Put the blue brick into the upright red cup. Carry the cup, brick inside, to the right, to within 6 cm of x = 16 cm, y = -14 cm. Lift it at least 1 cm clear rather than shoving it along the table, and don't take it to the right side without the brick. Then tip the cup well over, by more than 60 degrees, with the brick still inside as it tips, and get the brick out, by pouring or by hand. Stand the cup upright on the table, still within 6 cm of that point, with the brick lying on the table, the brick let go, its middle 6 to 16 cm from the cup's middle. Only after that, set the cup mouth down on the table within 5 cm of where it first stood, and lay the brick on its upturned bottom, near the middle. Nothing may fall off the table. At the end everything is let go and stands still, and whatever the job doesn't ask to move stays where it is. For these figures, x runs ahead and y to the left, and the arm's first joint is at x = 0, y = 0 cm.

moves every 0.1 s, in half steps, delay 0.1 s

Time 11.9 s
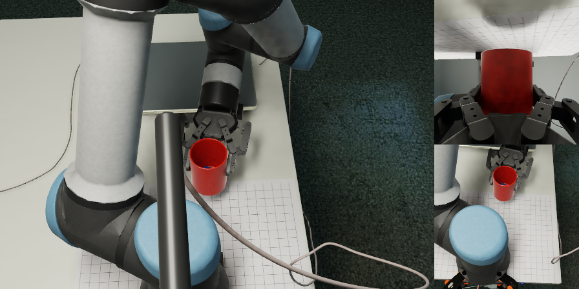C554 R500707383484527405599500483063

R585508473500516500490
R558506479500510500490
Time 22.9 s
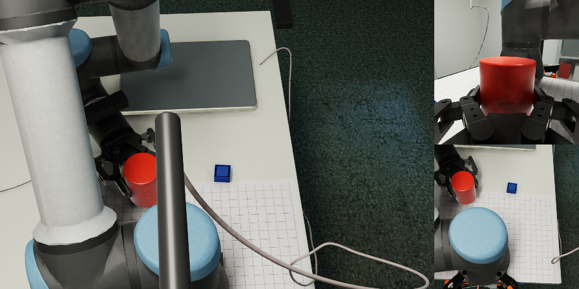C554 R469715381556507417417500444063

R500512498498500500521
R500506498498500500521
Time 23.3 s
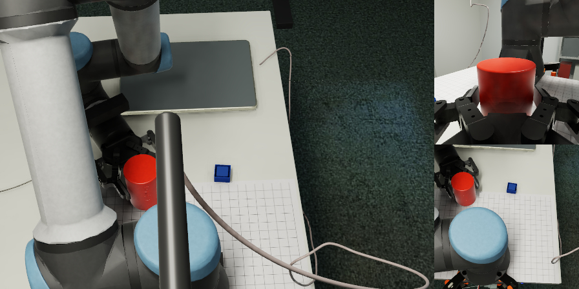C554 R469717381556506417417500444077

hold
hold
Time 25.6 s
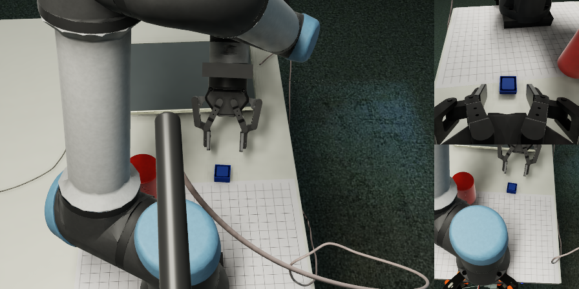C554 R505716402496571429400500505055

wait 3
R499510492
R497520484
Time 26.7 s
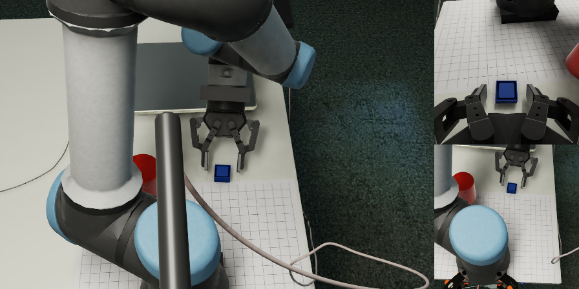C554 R504725396495571430400500507053

R500498500500500500460
R500496500500500500464
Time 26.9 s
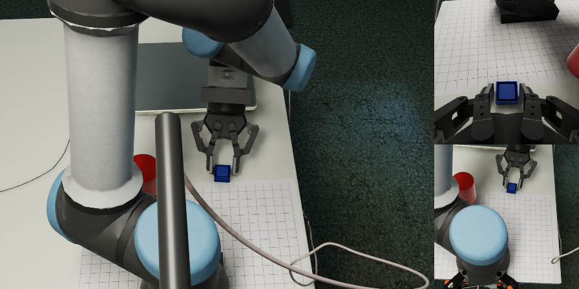C554 R504725395495571430400500507033

R500494500500500500469
R500492500500500500469
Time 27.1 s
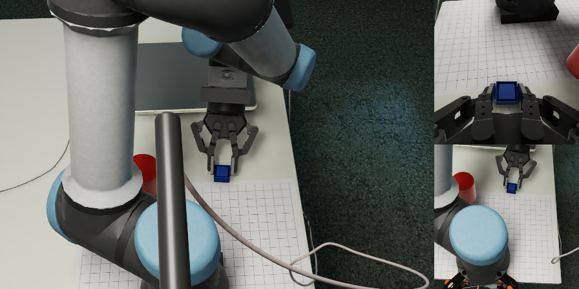C554 R504725395495571429400500507030

R500494502500500500469
R502496502
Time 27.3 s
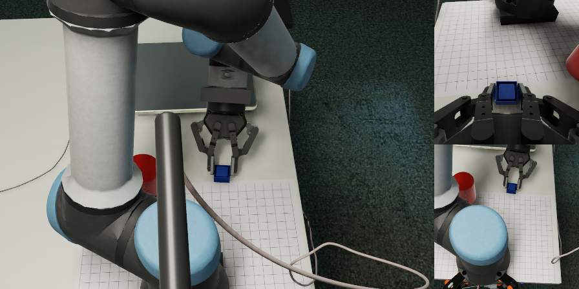C554 R503724395494570429400499507030

R502498504
R502498504
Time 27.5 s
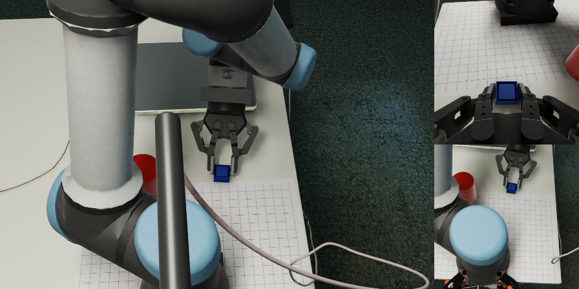C554 R504724395494570429400499507030

R500498504
hold
hold
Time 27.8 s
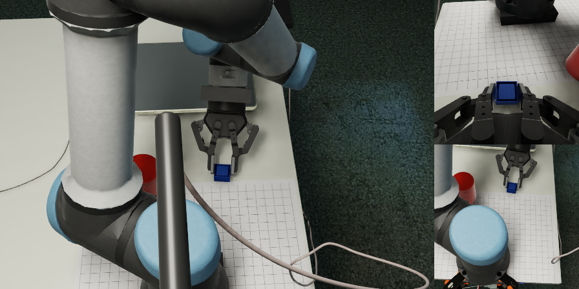C554 R504724395494570429400499507030

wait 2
R500484502
R500472502
R498432504
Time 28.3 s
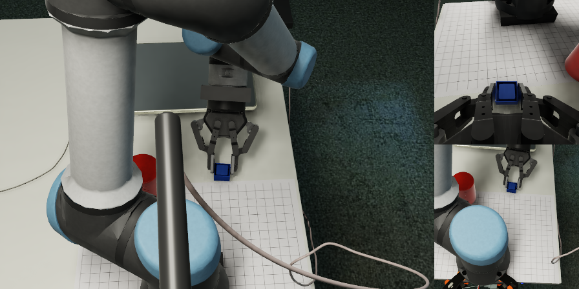C554 R504723395494570429400499507030

R494406505
R480372502500498498490
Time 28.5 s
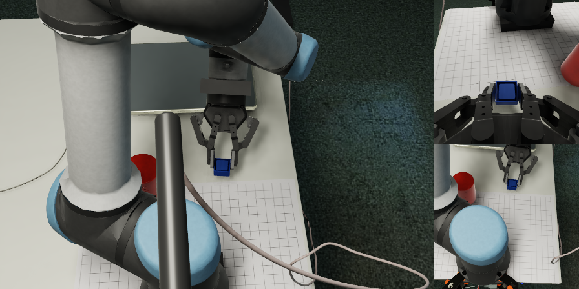C554 R503717396494570429400499507030

R466364499500496498490
R433376484502494500490
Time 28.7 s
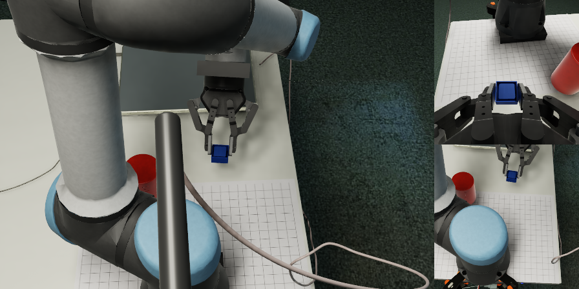C554 R501705396495570429400500507030

R408398474502492500490
R377448460500490500490
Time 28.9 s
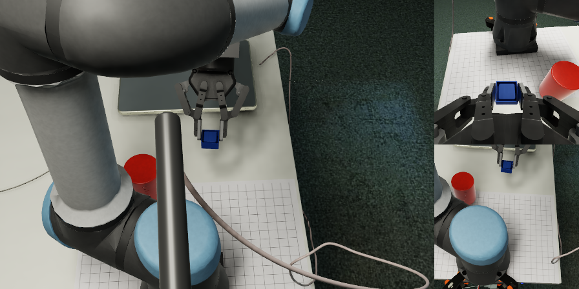C554 R495694394497571429400500505030

R365482455500488500490
R377518454500490500490
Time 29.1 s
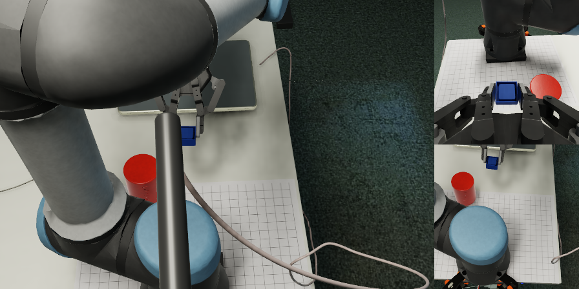C554 R484689391499571429400500501030

R395528457500490500490
R436534471
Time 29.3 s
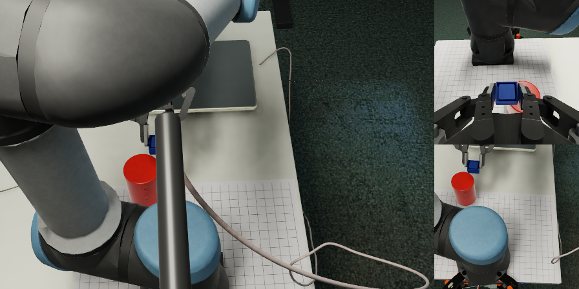C554 R473691387501571430400500498030

R464534479
R491522491
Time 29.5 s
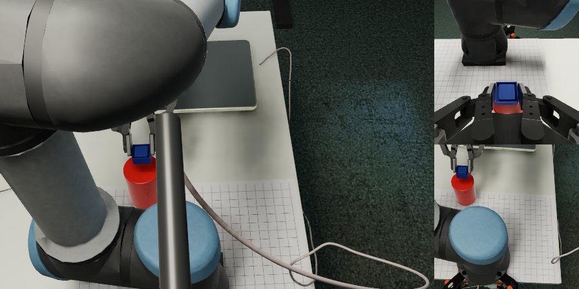C554 R468694385503571430400500496030

R497512494
R498504498
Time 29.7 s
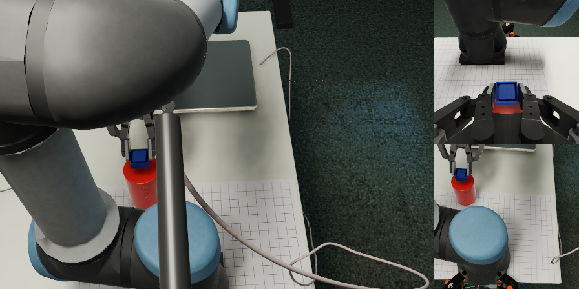C554 R467695384503571430400500496030

R500504498
R500504498
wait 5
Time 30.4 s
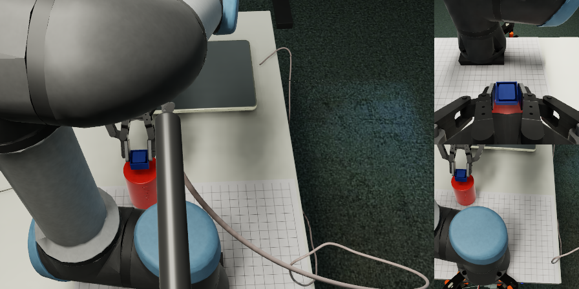C554 R467696384503571429400500496030

hold
R500506500
R500512500
R498520500
R498522500
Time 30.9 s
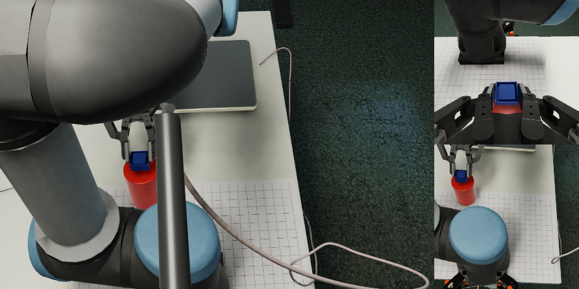C554 R467697384503571429400500496030

R498522500
R500518500
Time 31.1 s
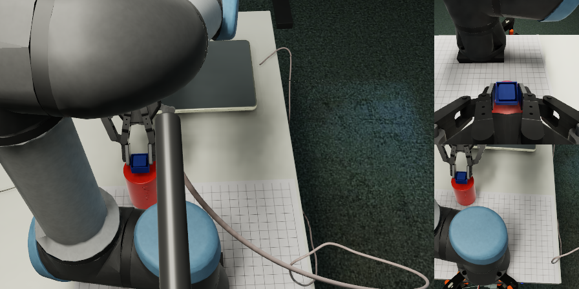C554 R467699384503571429400500496030

R500510500500500500527
R500502500500500500527
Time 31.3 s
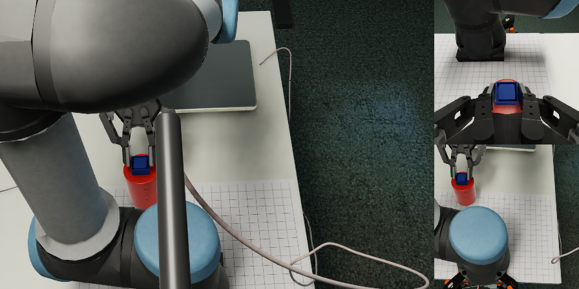C554 R467701384503571429400500496030

R498500500500500500527
R498500500500500500518
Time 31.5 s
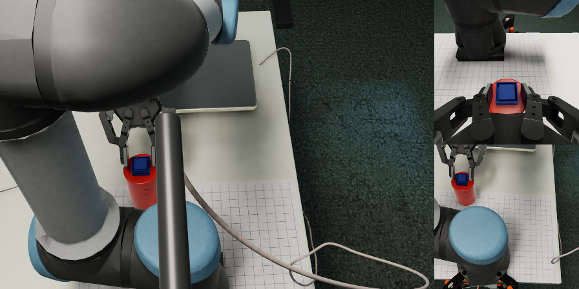C554 R467701384503571429400500496046

R500500500500500500505
R500498500
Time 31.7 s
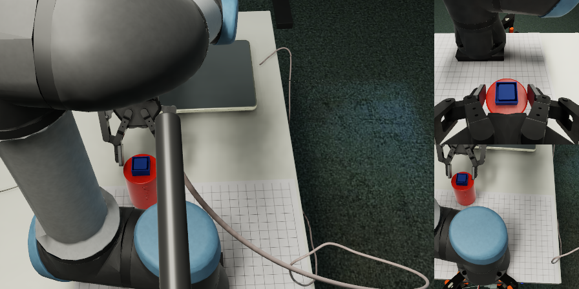C554 R467701384503571429400500496057

hold
R499488508500500500527
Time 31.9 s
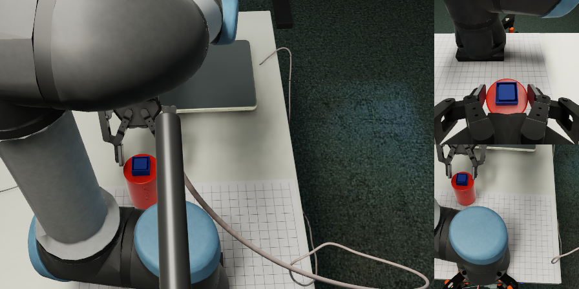C554 R467701384503570429400500496057

R499476516500500500527
R499444536500500500525
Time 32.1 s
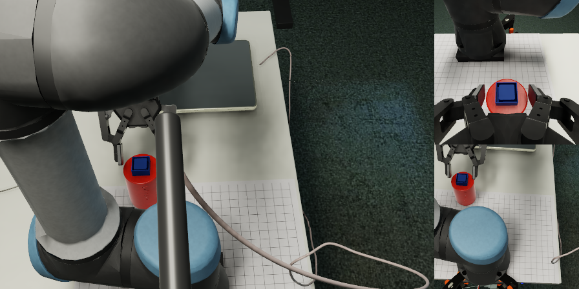C554 R467700384503570429400500496066

R498420550502500500512
R497404564
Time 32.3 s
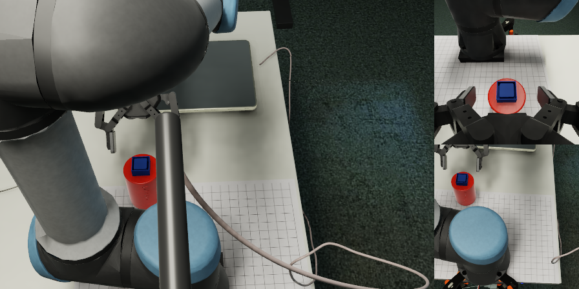C554 R467695387503570429400500496084

R497406566
R496428552
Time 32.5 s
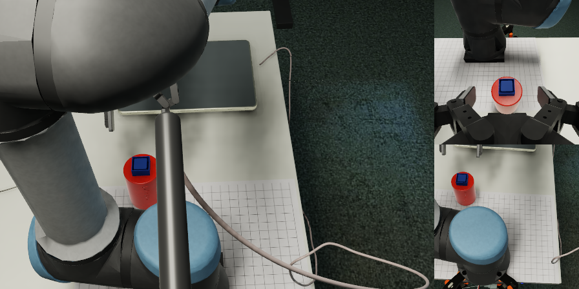C554 R466687393503571429400500496084

R497452536
R497480514
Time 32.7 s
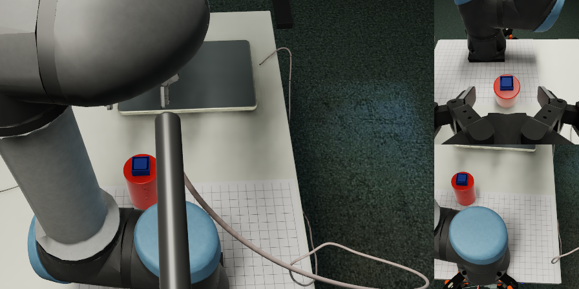C554 R466680397503571430400500496084

R499492508
hold
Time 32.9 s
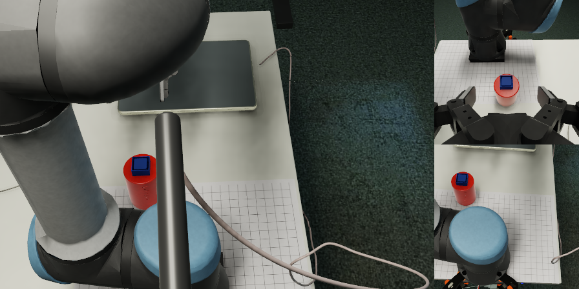C554 R466679399503571430400500496084

hold
hold
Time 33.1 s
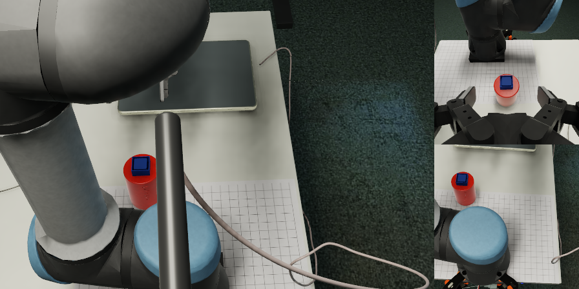C554 R466679399503571430400500496084

hold
hold
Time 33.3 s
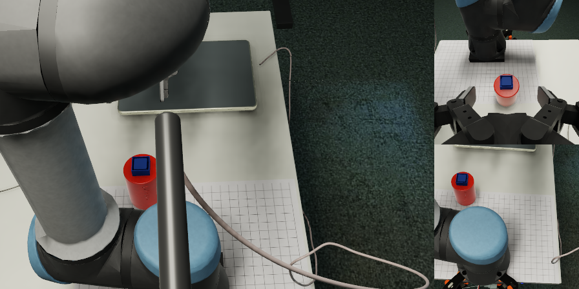C554 R466679399503571430400500496084

hold
hold
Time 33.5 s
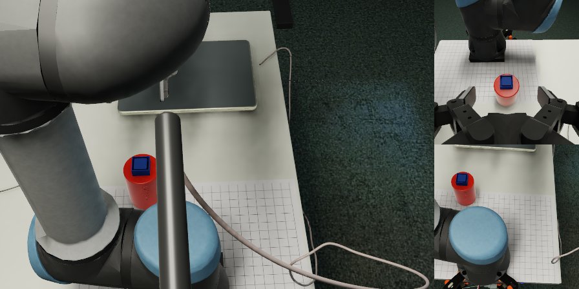C554 R466679399503571430400500496084

hold
hold
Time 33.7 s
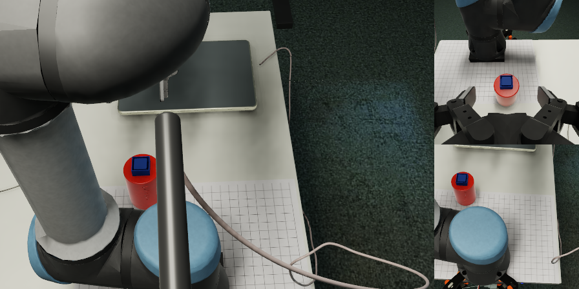C554 R466679399503571430400500496084

hold
hold
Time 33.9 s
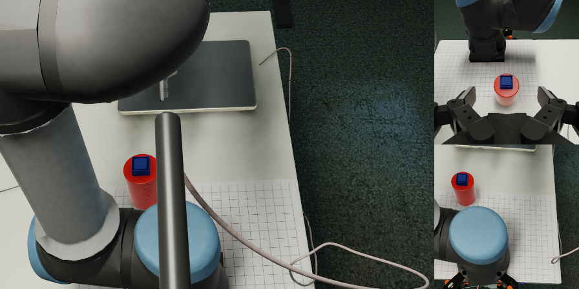C554 R466679399503571430400500496084

hold
hold
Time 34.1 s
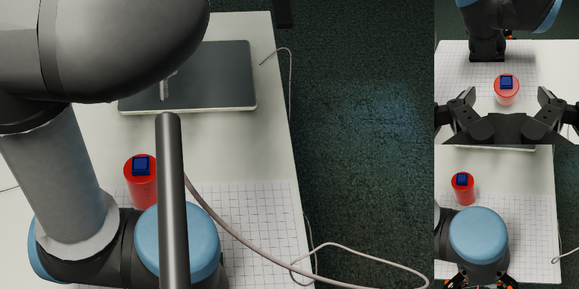C554 R466679399503571430400500496084

done
